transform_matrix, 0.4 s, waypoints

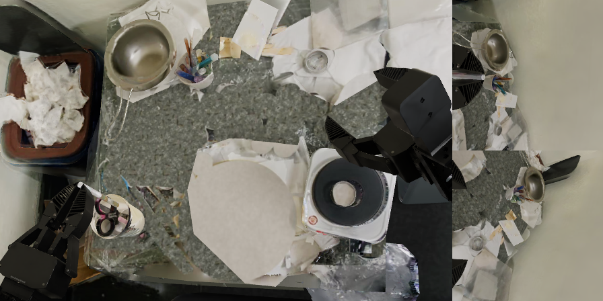R 378 -180 203, 60 60 -53, 71 -71 -1, 80. L 243 201 205, 92 -26 -28, -27 -96 0, 7. Camera 150 -198 859, 23 26 -94, 6 -96 -26
right matrix: 0.378 0.707 0.597 0.378 0.371 -0.707 0.602 -0.180 0.848 -0.006 -0.529 0.203; gripper: 0.080
left matrix: 0.265 -0.273 0.925 0.243 -0.079 -0.962 -0.262 0.201 0.961 -0.003 -0.276 0.205; gripper: 0.007

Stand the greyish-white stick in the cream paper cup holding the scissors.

right matrix: 0.378 0.707 0.598 0.378 0.371 -0.707 0.602 -0.181 0.848 -0.006 -0.529 0.203
left matrix: 0.265 -0.271 0.925 0.240 -0.081 -0.963 -0.258 0.202 0.961 -0.007 -0.278 0.173; gripper: 0.000
